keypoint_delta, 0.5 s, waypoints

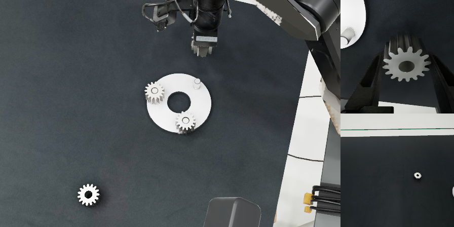R 71 745 460, 1 100 -1, 7 1 100, 50. Camera 808, 0 93 37, 100 0 0

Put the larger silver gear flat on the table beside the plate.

R505520526496500541500500459
